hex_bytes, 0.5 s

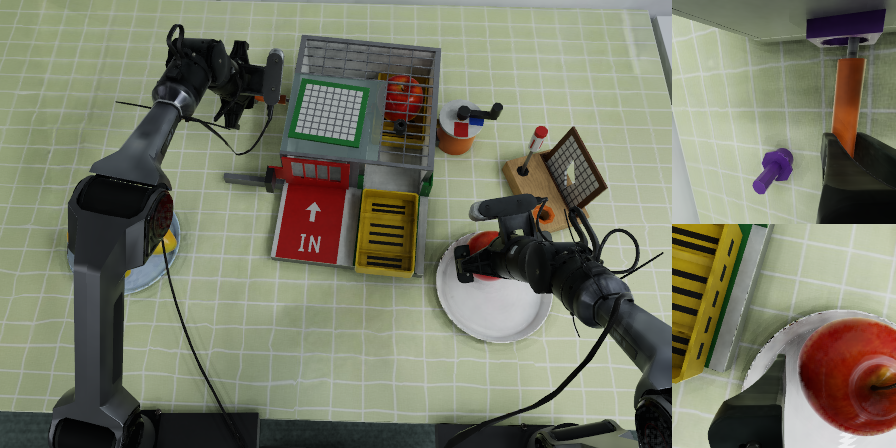R 241 800 280, -8 92 39, 98 1 18, 97. L -153 807 585, 19 90 39, -13 42 -90, 16. Camera 850, 0 92 38, 100 0 0

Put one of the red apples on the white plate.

92076351E7AC8048300A3800800800800800800FFF
